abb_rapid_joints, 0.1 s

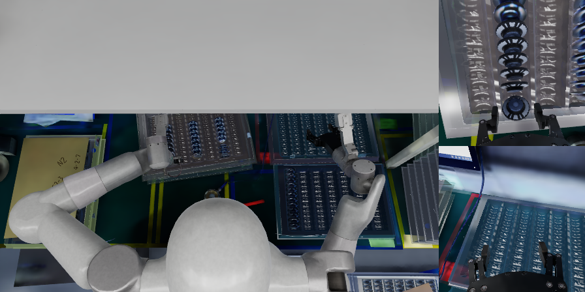R joints -5 14 25 -117 -14 54 53, 459 -335 170, 79 21 -58, 26 -97 0, 71. L joints -63 51 85 -109 -145 21 75, 378 187 73, 16 2 -99, 14 -99 1, 52. Camera 36 4 1222, 33 0 -94, -1 -100 -1
T_ROB_R: MoveAbsJ [-5.2,13.6,25.1,-117.2,-14.1,54.1,52.9], vmax, fine, tool0;
T_ROB_R: g_MoveTo 70.6;
T_ROB_L: MoveAbsJ [-63.1,51.1,85.0,-108.9,-144.6,21.0,75.0], vmax, fine, tool0;
T_ROB_L: g_MoveTo 51.9;

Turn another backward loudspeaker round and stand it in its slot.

T_ROB_L: MoveAbsJ [-64.1,50.9,86.6,-108.2,-144.5,20.8,74.0], vmax, fine, tool0;
T_ROB_L: g_MoveTo 23.5;
